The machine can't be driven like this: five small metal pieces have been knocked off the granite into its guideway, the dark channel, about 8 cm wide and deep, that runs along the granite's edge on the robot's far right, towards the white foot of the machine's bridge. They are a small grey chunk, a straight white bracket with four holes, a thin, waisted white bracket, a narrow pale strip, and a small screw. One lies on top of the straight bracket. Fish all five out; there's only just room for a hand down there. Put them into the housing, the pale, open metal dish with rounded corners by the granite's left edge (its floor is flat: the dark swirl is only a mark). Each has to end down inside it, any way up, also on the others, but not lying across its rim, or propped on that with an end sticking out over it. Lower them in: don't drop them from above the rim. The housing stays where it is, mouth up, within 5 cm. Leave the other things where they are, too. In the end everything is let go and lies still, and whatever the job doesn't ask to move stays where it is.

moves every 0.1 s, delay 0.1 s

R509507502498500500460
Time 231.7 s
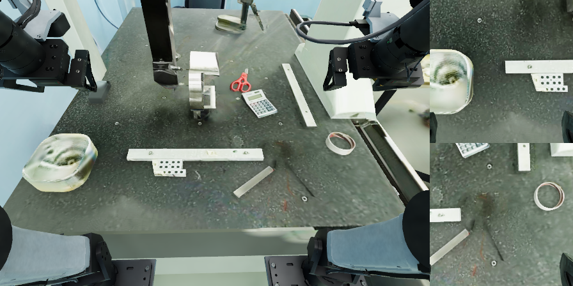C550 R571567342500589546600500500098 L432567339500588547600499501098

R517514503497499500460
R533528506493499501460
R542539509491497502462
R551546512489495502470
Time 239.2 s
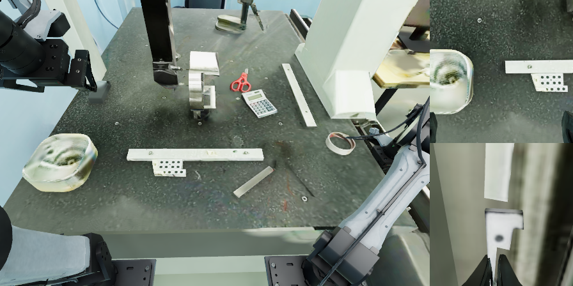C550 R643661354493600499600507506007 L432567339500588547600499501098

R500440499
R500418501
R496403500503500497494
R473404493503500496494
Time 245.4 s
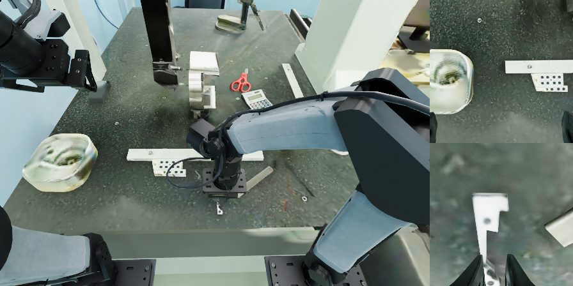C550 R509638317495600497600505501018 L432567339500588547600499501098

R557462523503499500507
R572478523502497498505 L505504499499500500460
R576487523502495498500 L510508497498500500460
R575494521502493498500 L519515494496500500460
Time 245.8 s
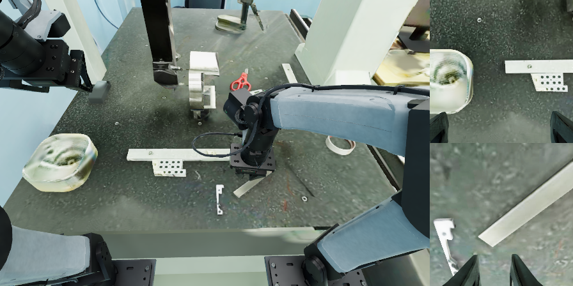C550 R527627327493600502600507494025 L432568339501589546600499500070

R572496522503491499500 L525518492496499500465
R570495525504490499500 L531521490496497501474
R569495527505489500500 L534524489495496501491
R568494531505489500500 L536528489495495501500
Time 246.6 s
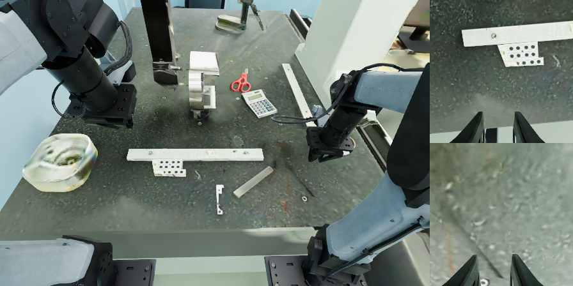C550 R578627342497600505600504491025 L457587331503595530600499494025

R567493539508492501500 L538532491494491501500
R567493538507493501500 L539535491493491501500
R567493536507493501500 L539536491493492501500
R566494535506493502500 L540536491493492501500
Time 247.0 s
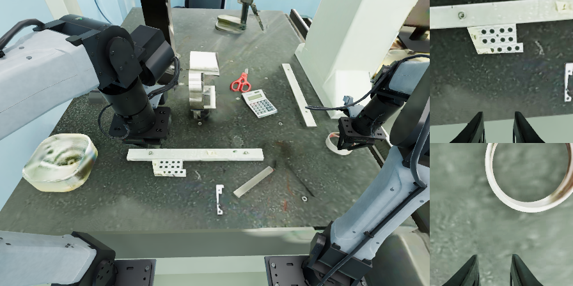C550 R603627353498599510600503492025 L471597326502598521600499495025

R565495533506494503500 L540536491493493501500
R563499531505495503500 L541536491492493501500
R561502529505495503500 L542537490492493501500
R550511524503495504500 L542538488491494501500
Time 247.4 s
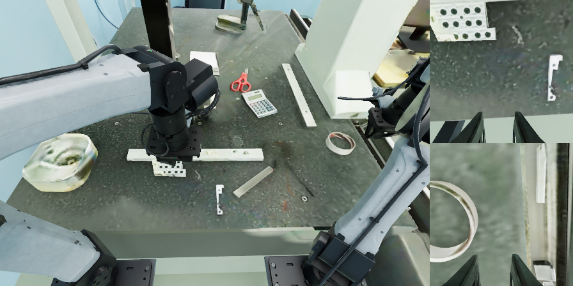C550 R629627364500599516600501493025 L485609323500599513600500497025

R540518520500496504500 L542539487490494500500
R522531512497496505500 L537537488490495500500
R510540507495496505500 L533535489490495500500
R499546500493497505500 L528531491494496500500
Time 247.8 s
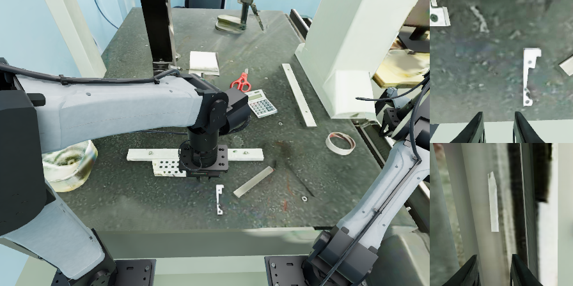C550 R645635371500599516600501494025 L498622320499600503600501499025

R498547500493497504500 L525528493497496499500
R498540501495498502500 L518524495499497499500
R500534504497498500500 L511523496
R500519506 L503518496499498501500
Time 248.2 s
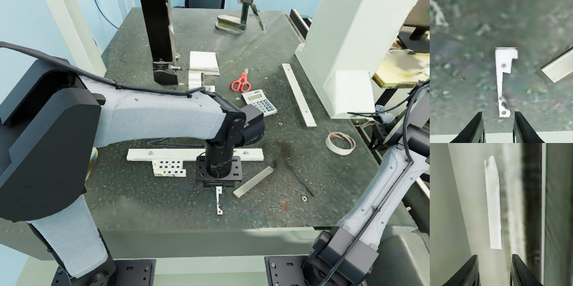C550 R644650369495600507600506494025 L506630318501600500600499500025

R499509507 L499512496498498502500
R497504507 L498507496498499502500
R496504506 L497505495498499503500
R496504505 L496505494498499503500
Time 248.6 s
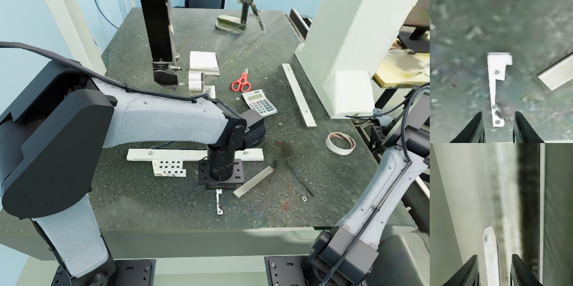C550 R645653369496600506600504494025 L507632318502600501600498501025

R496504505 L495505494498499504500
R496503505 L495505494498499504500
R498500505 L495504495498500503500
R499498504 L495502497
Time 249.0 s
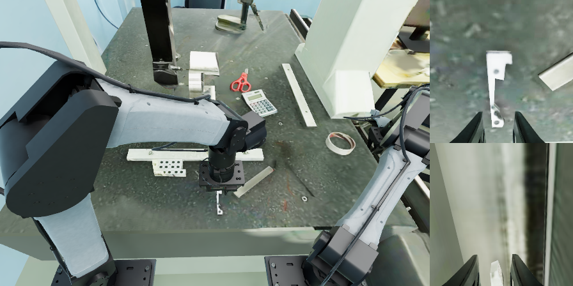C550 R644654370496600506600505495025 L507633318501600500600499502025

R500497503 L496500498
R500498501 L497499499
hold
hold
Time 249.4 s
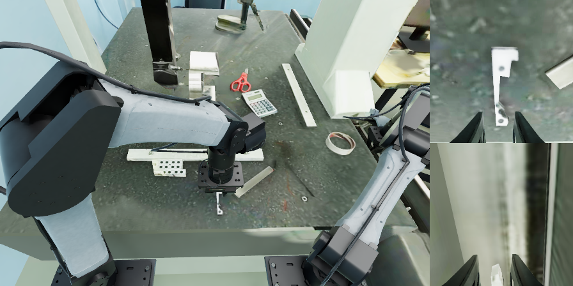C550 R644654370496600507600505496025 L506634317500600499600500502025

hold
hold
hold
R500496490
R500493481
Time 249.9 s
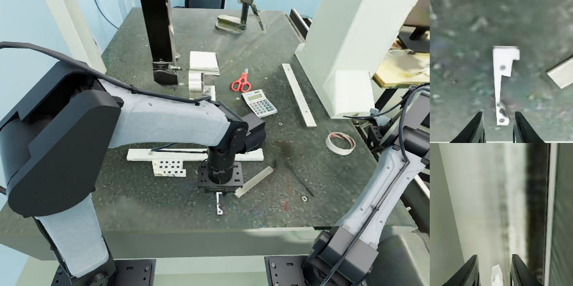C550 R644654371495600507600505496025 L506634317499600498600501502025

R500491471
R506481470
R508478471500500498500
R508483475499499498500
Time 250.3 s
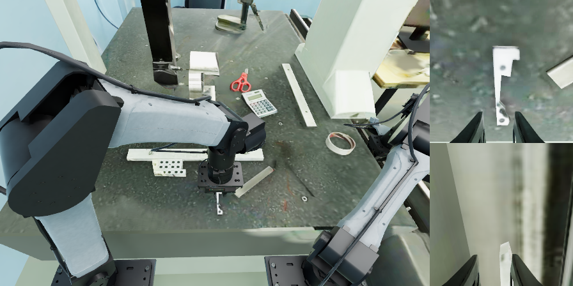C550 R642656361492600503600509496025 L506634317499600498600501502025

R506491477497498499500
R502496474494497500500
R503493480495498498500
R503490486497499498500
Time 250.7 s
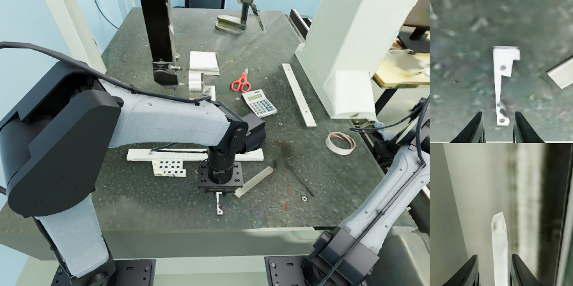C550 R643657355490600501599510497025 L506634317499600499600501502025

R502489490498500498500
R503488493
R503487493
R503487493
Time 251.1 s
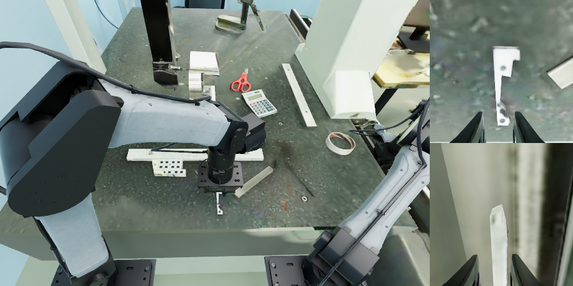C550 R643657354490599499599510498025 L506634317499600499600501502025

R503488495
R502491497
R500496498
R498501498
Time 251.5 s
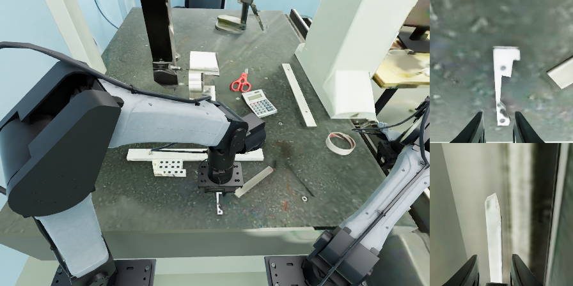C550 R644654353493600499600507497025 L506634317499600499600501502025

R498503498
R499502500
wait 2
R499506499 L500506502500498500500
R499510498 L499512504500496500500
R499513498 L499516504500496500500
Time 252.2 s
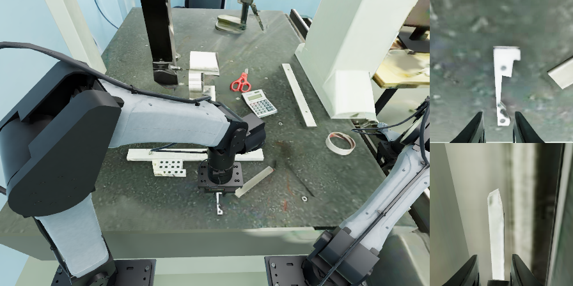C550 R643654352492600498600508497025 L506634317499600499600501502025

R501512501 L500518505500496500500
R504509503 L501516505500496500500
R504509503 L501516505500496500500
R503510502 L501517503500496501500
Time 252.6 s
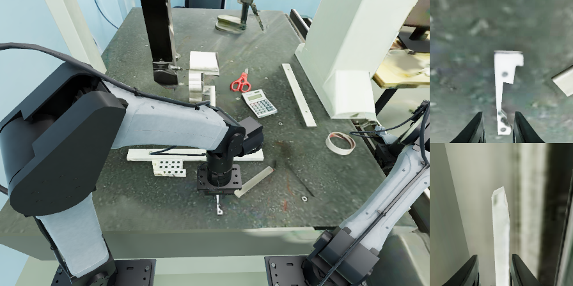C550 R643656351491600498600509497025 L506637317500600499600500503025

R501511501 L500516503499497501500
R501512501 L500516503499497501500
R501512501 L500516502499497501500
R502511503 L499515502499497501500
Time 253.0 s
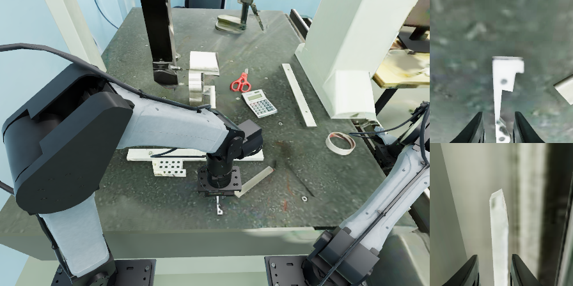C550 R643657351492600498600508497025 L506639317501600500600499503025

R502512503 L499514502499497502500
R502512502 L500512502499497502500
R502512502 L499510502499497502500
R502511502 L499509502499498501500
